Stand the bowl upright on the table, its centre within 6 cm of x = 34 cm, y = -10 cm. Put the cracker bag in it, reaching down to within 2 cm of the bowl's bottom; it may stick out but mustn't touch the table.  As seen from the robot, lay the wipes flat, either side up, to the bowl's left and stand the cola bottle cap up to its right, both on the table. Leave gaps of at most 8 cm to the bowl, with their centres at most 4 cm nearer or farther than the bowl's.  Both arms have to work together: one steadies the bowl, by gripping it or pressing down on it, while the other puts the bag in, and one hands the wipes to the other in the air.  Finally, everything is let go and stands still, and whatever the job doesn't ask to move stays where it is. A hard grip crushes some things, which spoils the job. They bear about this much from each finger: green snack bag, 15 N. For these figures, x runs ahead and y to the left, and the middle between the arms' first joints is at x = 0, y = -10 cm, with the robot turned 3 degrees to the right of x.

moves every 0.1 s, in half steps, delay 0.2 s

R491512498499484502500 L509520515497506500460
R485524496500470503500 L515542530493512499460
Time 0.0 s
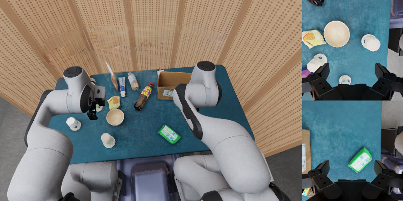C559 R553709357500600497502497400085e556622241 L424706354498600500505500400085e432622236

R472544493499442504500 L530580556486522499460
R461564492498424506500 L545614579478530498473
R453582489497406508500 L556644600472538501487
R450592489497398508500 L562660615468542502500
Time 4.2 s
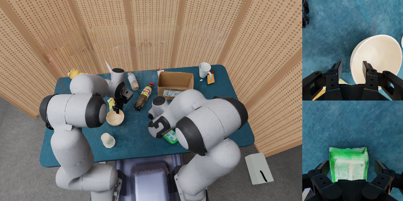C559 R521774351514598490565499576085e543617299 L441768384488595471459469414040e434627316

R497508490 L495508493507496501500
R496500492 L497502495507496501500
R496498492 L498500493507496501500
R496498492 L498500493506496502500
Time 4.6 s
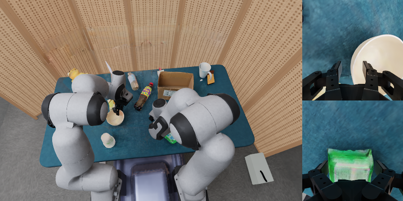C559 R522778350515598489565499576085e540619302 L441771384488595471459468414040e434629318

R496498492 L498500493506496502500
R496498492499502502460 L496498492506496502460
R496498492500500500460 L498496493504496501460
R498496493500500500460 L498492493503498500463
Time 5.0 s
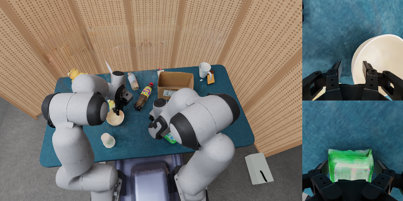C559 R521778350513598488566500575084e540619302 L441772384488595472459470414039e434629318

R499498494500500500460 L498490496502498501477
R502472494500502500460 L500490497500500500492
R502444494500504500460 L501498498500500500493
R501416498500530500460 L501486498498500499493
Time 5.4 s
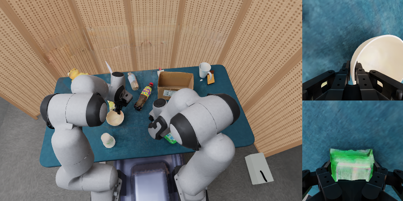C559 R521778349513598488566500575068e541619301 L440771383488596474461471413007e434628316

R499392504500556500490 L502468501
R499402512503584500490 L528454497
R501420518502602501490 L554442489
R501442521502612501490 L596452479
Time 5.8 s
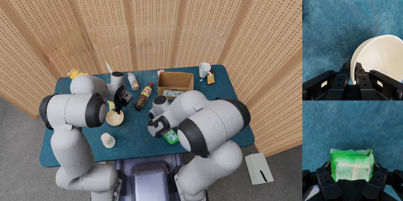C559 R520770348511598486577500564068e546616295 L440770383488596474461472413007e434627315

R503458522498616499490 L628466470
R503464525497616498490 L647480465
R502464527497616498490 L652490462494498498493
R498462529497616498490 L636494467494498498493
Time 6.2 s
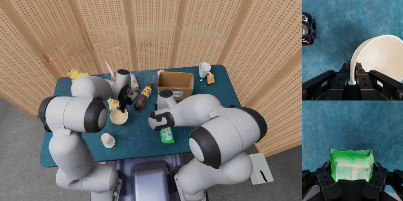C559 R519762350501599484599501514068e553615288 L452764382487596476460473412007e436625311

R496458528498618499490 L621494473492496497493
R495456526498618499490 L599496481492496497493
R495456526500618500490 L585500488492496497493
R496458525500616500490 L568512495491496495493
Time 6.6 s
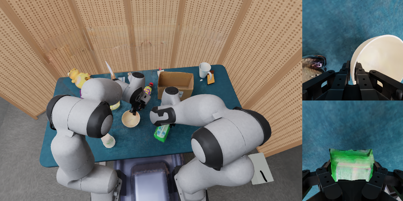C559 R519759353492599485590500456068e554614286 L471763377486596477460473412007e441625309

R497460523502616501490 L557524499491496495493
R500464520502606501490 L542534502490496497493
R499466517502596501490 L533542506491496495493
R502470514502576501490 L529542508491496495493
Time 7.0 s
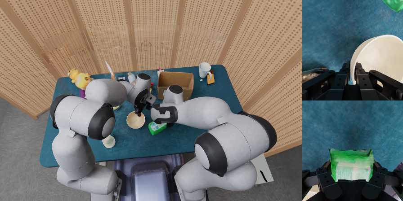C559 R518755357486598491550499413068e556614282 L478763374486596477460473412007e443625309

R501474511502562501490 L527538511494496495493
R503478510502540501490 L526532513494498495493
R502482507502524501490 L524528514495498496493
R503486505503514500490 L524520514495498496493
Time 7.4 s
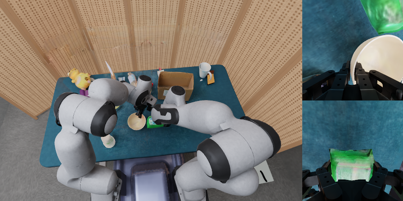C559 R517752359483599496515499401068e557614278 L479768374486596475460472413007e444627312

R503488505503508500490 L524516514
R502488504503506500490 L522514514
R502486504 L522512514
R502488504 L522512514498498496523
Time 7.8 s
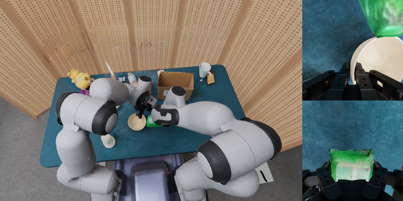C559 R517752359483599498509499400068e557614277 L479769374486596475460471413007e444628314

R502490504 L521510512497498498523
R502494501 L518510506497498498523
L509506502497498498511
hold
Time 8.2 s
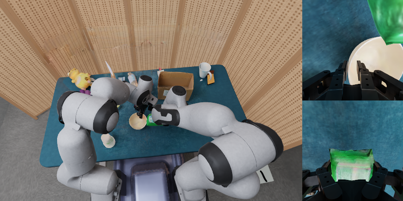C559 R517750360482598499506500400068e557614276 L481770375487596474460471413024e445629315

R501502498 L495496496
L495494496
L495492496
L497492495
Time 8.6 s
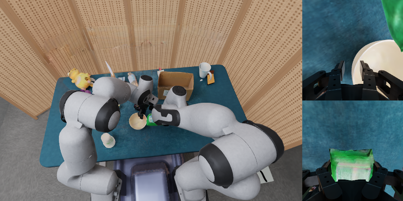C559 R517750360482598500506501400068e558614275 L482771376488596473461471412030e446630317

L497492495
L498492496
L498492496
L497492498
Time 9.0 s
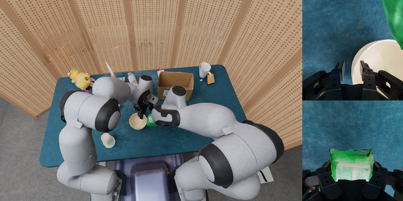C559 R517750359483599499507500400068e558614275 L482771376488596473462471412030e446630317

L498494499
L500496497
hold
L498502496
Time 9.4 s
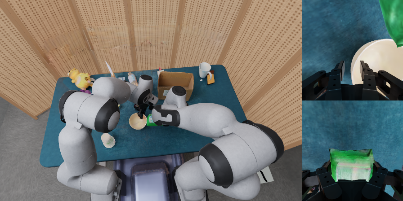C559 R517750359483599499507500400068e558614275 L482770376488596473461471413030e445630316

L498502496
L498502496
L498502496
L498502496
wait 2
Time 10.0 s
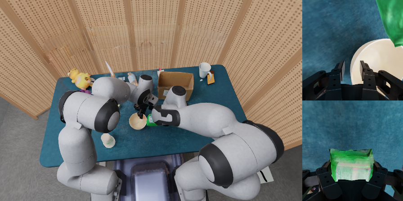C559 R517750359483599499507500400068e558614275 L482770375488596473461470413030e445630316

hold
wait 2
L504474508
L507450513
L510424513501496496500
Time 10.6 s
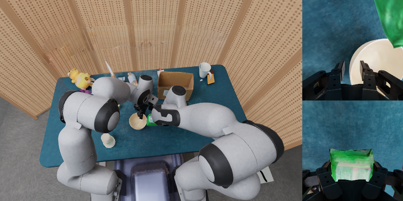C559 R517750359483599499507500400068e558614275 L482770375488596473461470413030e445629316

L511404509501494493500
L513390503501490488540
L511384496501486486540
L513370477503476474540
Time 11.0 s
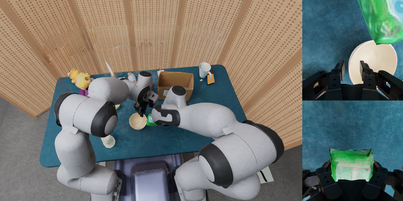C559 R517750359483599499507500400068e558614275 L483761376492596474462472412031e444626310

L512360459503468464540
L515386436510454449529
L514416417514444440517
L510462413522442443506
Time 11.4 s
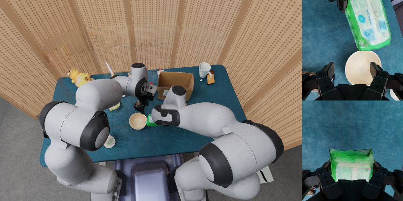C559 R517750359483599499507500400068e557614276 L489742374511596474470479407074e440619297

L501498417524444450500
L495516432523454465500
L496518446519464472500
L499510469514478486500
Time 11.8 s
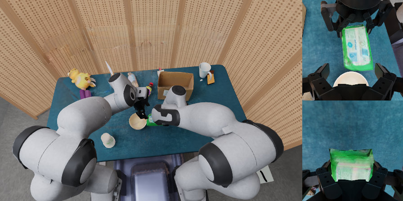C559 R517750360483599499507500400068e557614276 L493734363548587491494493400085e435614275

L501502488508490493500
L503496502
L505494509
L507496511
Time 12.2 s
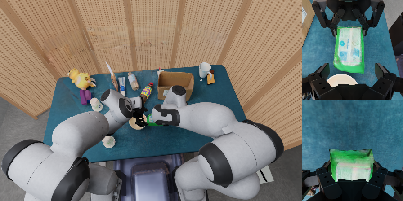C559 R517750360483599499507500400068e557614276 L492736357556583503506499400085e433614265

L508496509
L508496509
L507496508
L505498507
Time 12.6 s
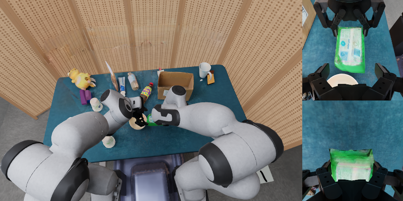C559 R517750360483599499507500400068e557614276 L492736357556583503506500400085e433614265

L503500505
L502502504
L502502501
L502504501
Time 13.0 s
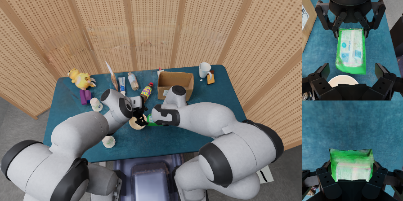C559 R517750360483599499507500400068e557614276 L493735358556583504506500400085e433614265

L502504501
L502504501
L502504501
L502504501
L502504501
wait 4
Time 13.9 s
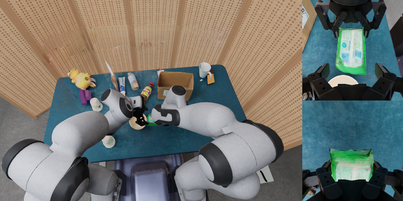C559 R517750360483599499507500400068e557614276 L493735358556583503506500400085e433614266

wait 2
L505516507
L509532515500502500500
L524554514
L539572512
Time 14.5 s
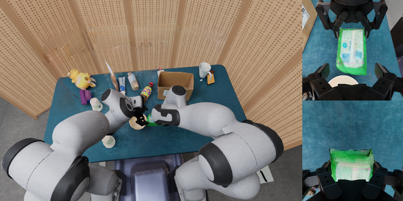C559 R517750360483599499507500400068e557614276 L493736358556583504507500400085e433614267

L542574508
L540570504
L532552502
L523536503
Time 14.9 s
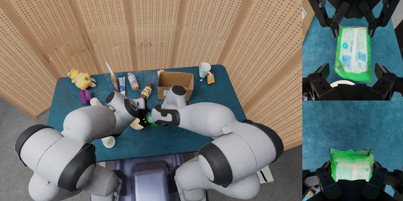C559 R517750360483599499507500400068e557614276 L498744359556582504507500400085e436614276

L513518503
L508504503
L505496504
L503494502
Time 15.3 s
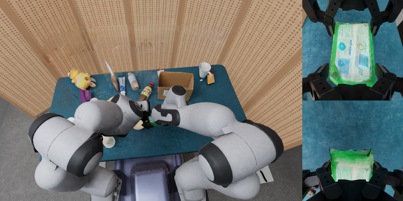C559 R517750360483599499507500400068e557614276 L501751359556583502506498400085e440616284

L503494502
L503496500
L503494500503502500460
L500494500502502501460
L500494500502500501460
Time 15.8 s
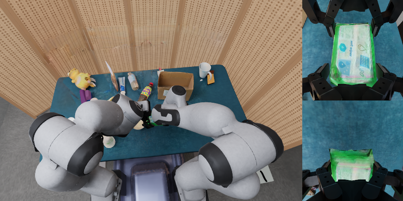C559 R517750360483599499507500400068e557614276 L501751359556583502506499400084e440616285

R497500495 L497496500500500500460
R497498495499500502518 L497496500500500500460
R497498495499500502518 L497496500500500500460
R497498495499500502518 L497496500
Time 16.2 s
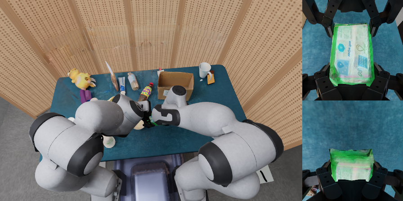C559 R518750360483599499507501400068e557614276 L502751359556583503505500400071e440616284

R497498495499500502512 L497496500
R498498496 L497496500
L497496500
R504482498 L476496499
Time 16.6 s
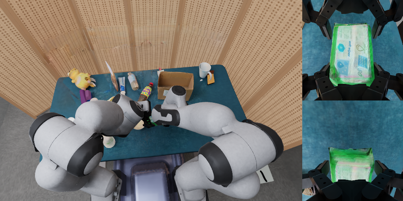C559 R517750360483599499507500400085e558614276 L502751359556583503505500400071e440616284

R506468499 L457498497
R507442501499496504500 L418496494
R511420499499492507500 L385494491
R497436498500470523500 L344486492500504500490
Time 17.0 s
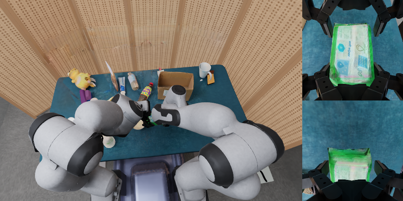C559 R517749360483598498508500400085e558614274 L500751360556583503506500400071e439616284

R483460499502448540500 L322478487500506497490
R457496497498430554460 L312474487500508497490
R437524496494420559460 L312474484498508496490
R416546500485416557460 L316486485498510496490
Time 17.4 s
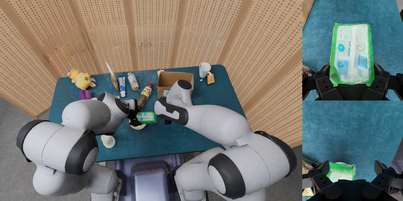C559 R515739358470595494524501403084e563615270 L478751363554584503505501400071e435615281

R404562509481416554473 L322500487498510496490
R402574517479426540488 L336534488498510496490
R403584526481438528500 L348560495498510496490
R418584527486456514500 L378586500495510496490
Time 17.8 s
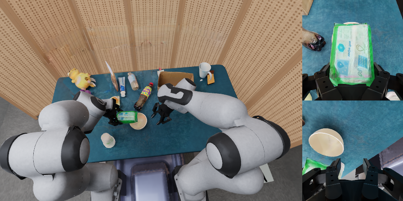C559 R502740353446579470560512421042e561615283 L448749363555584503503502400071e429614279

R430574524489472507500 L402604505491510498490
R457554519496484502500 L436608503490510497490
R479532517497492500500 L462604506490510497490
R494516513 L482588506492506497490
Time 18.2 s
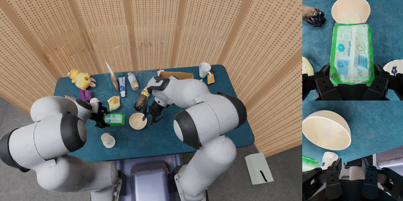C559 R489749354448571452576513436040e543619302 L429758362555584504501504400071e424616288

R500508513 L494574508
R503510512 L498558509
R504510511 L502548507
R505512509 L502538507
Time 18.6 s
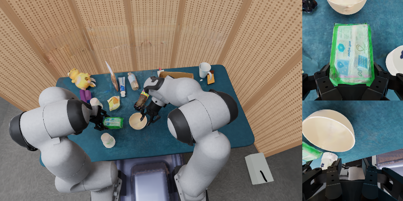C559 R487751355449570450578512438040e539620305 L425770362555583499498500400071e422621303

R505512509 L503532505
R504510508 L501524506
R502508504 L501518506
R499504502 L501514506
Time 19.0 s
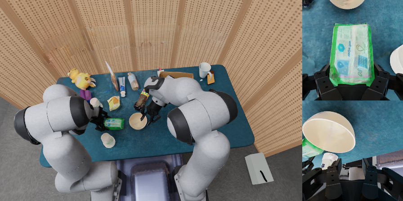C559 R487751356448570451577513438040e539621306 L425775362556583498498500400071e422623308

L499512504
R497498498 L500510503501500498514
R497496498 L500510503500500500514
R498496499 L500508500500500500514
